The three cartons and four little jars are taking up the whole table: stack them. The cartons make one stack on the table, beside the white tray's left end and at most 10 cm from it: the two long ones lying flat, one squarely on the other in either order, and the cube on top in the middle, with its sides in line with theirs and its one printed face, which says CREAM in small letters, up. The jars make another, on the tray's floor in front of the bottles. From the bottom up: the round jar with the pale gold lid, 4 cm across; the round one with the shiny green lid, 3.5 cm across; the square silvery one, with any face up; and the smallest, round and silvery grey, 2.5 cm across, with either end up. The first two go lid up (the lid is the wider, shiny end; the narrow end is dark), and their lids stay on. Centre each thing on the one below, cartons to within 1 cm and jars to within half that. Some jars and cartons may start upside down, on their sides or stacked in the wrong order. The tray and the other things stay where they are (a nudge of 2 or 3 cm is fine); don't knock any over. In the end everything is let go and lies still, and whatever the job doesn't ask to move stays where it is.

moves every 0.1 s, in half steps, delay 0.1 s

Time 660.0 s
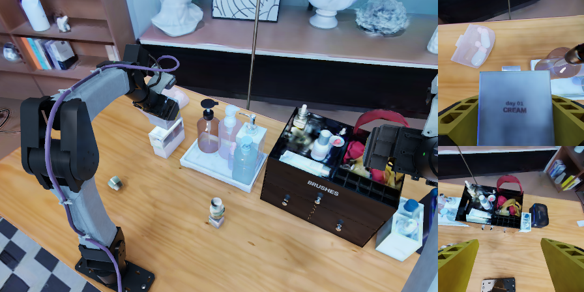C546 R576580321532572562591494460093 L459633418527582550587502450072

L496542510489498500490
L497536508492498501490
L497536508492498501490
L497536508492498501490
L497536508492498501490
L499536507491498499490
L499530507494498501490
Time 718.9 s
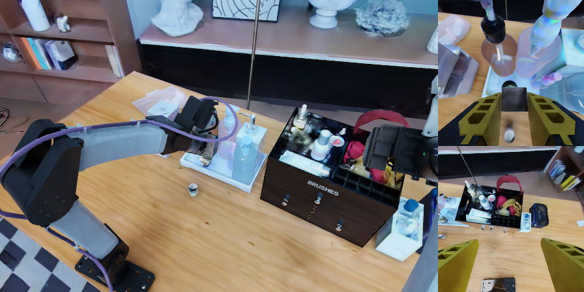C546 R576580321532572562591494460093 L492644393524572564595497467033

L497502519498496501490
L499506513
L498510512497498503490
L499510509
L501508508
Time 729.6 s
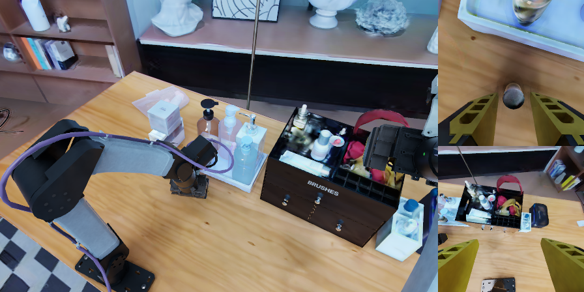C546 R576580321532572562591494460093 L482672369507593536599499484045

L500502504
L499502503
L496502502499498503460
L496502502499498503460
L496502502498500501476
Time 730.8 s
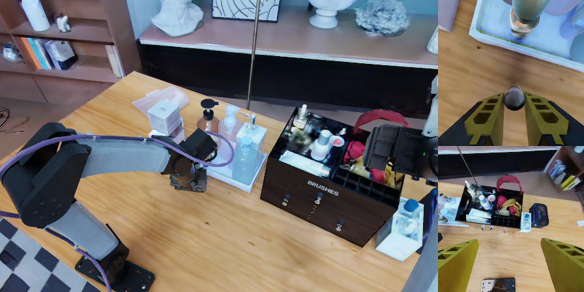C546 R576580321532572562591494460093 L485659372512590541598496481025

L514356513493528503490
L515376509489530505490
L524392510490532507490
L528438514486530508490
L527474517484526509490
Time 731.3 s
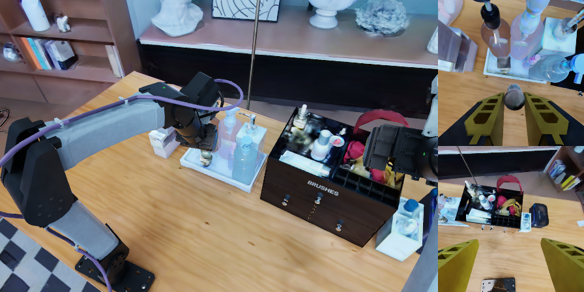C546 R576580321532572562591494460093 L493630381521587545594494468025

L508516525484516509490
L495538535485506506490
L486546534485500506490
L486544534484496504490
L495522528494496501490
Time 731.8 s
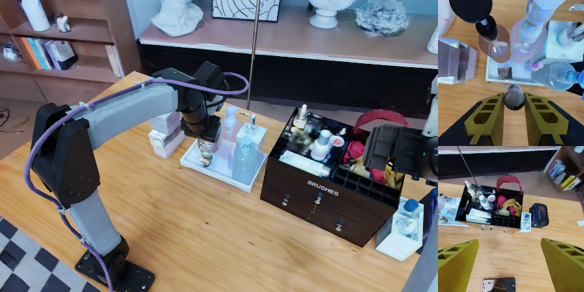C546 R576580321532572562591494460093 L493634388516591538593498464025

L499502524501496497490
L504490516
L507490512504498494490
L505490513
L505490513
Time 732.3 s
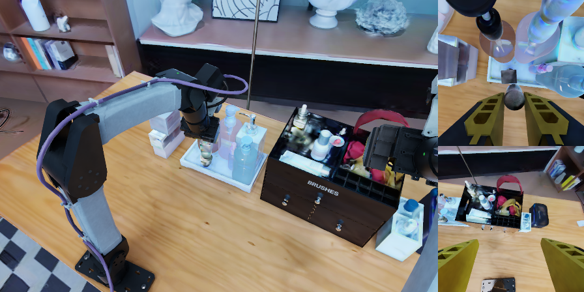C546 R576580321532572562591494460093 L492636390514592537594499466025

L505492511
L505492511
L505492511
L505492511
L504492509
L504492509
L503494507
L503494507
L503494507
L503494507
L503494507
L503494507
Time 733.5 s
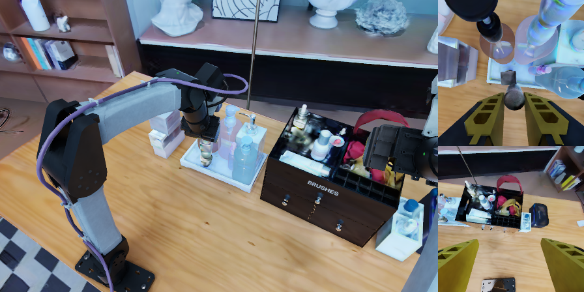C546 R576580321532572562591494460093 L493636390515591538594499466025

L502496506
hold
hold
hold
L499502507
L495500515500496500490
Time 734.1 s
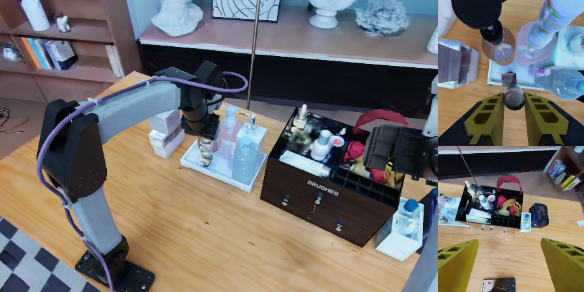C546 R576580321532572562591494460093 L493635391515591539594498467025

L496502521
L497504523498496501490
L498512516
L499518509495498504490
L499522503495500504490
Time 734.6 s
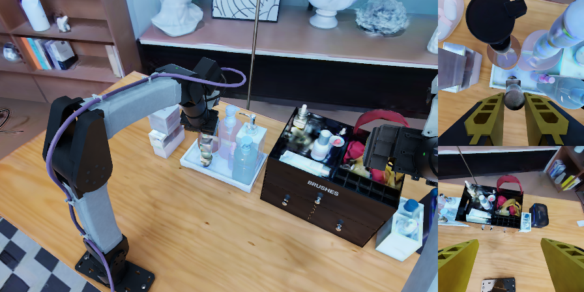C546 R576580321532572562591494460093 L492635396514591539595498470025

L501518502495500504490
L500518500
L500520500495500504490
L500518500
L497516499
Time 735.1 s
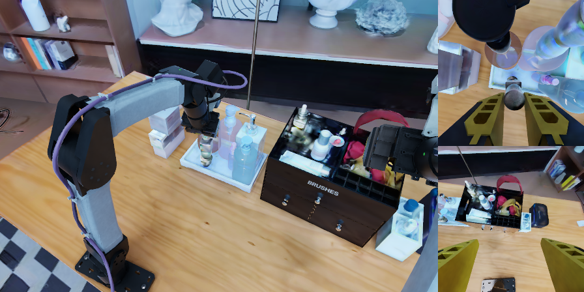C546 R576580321532572562591494460093 L492638396513592537595499470025

L499510498
L498504496
L497504497
L497506497
L497504497
L497506497
L497504497
L497504497
L497504497
L498506496
L497504497
L497504497
L498504496
L498504496
L497504497
L497504497
L497504497
L498504496
L498506496
L497504497
L497504497
L497504497
L498506496
L498506496
L499510498
L500514500
L500516500497500503490
L500520500495500504490
L499518498495500504523
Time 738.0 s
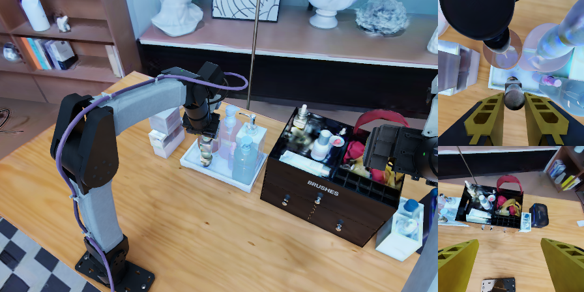C546 R576580321532572562591494460093 L492640397512592536595500470025

L499512498497500503523
L499506498498500501520
L499504498
L499504498
L499504498
L497472493507500495500
L496440486513502490500
L474408474513502490500
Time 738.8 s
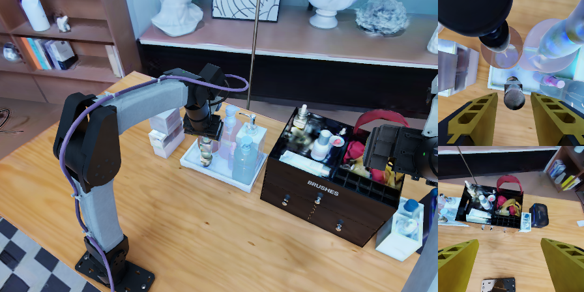C546 R576580321532572562591494460093 L492640397512593536595500470047

L451378462514504492500
L414378436504510494540
L384392412495518498540
L372406402492522501526
L377410400492526501507
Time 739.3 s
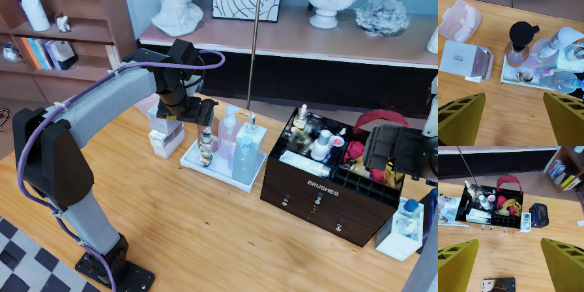C546 R576580321532572562591494460093 L476618391517588544595496470089

L398420409494526501500
L411430414496528500500
L437452423494526501500
L456464432493524499500
L481478456498518501500
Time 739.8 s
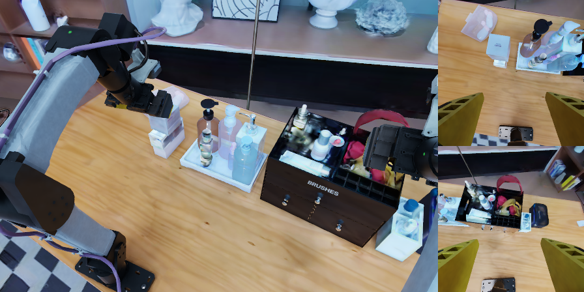C546 R576580321532572562591494460093 L457604383519588544594497466092

L492482477504512500500
L501488482504510500500
L503488481504508498500
L503488481504508498500
L503488481504506498500
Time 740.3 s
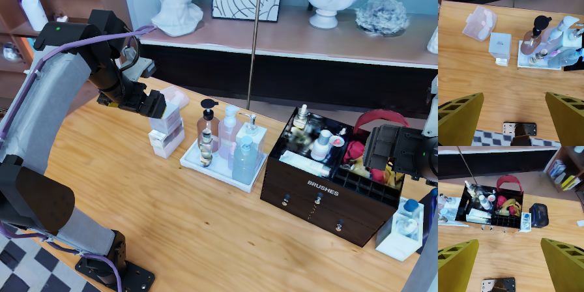C546 R576580321532572562591494460093 L454603382519588543593498463092

L503488481504506498500
L503488481504506498500
L503488481504506498500
L503488481504506498500
L503488481504506498500
L503488481504506498500
L504490483503506497500
L505496487
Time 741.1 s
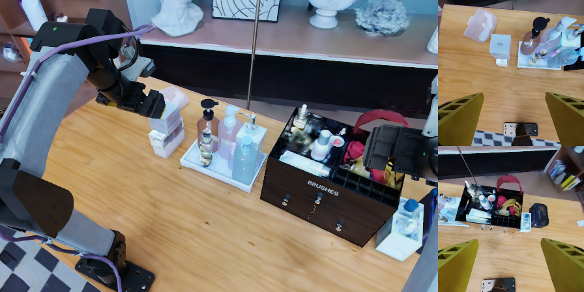C546 R576580321532572562591494460093 L454601381520587545592499461092

L503502492
L502506495
L502508495
L502506495
L502508495
L502506495
L502506495
L502508495
L502506495
L502508495
L502506495
L502508495
L502506495
L502508495
L502508495
L502508495
L502508495
L502508495
L502508495
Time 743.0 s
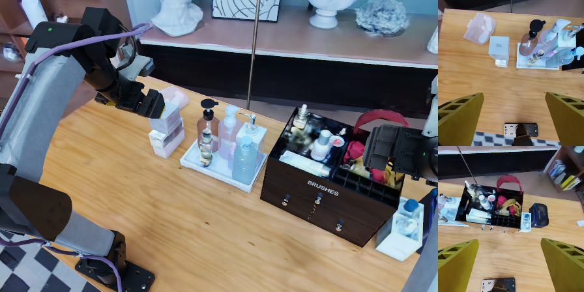C546 R576580321532572562591494460093 L455600380522586546592498460092

L500508496
L501506497
L499506498
L499506498
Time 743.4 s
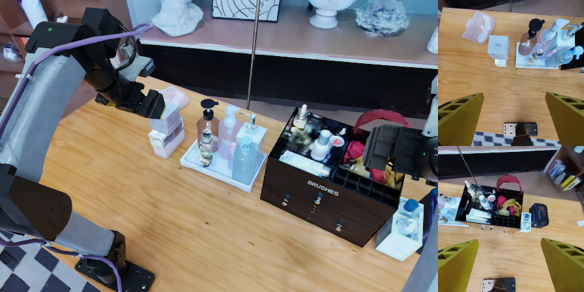C546 R576580321532572562591494460093 L455600379522586545591498460092

done
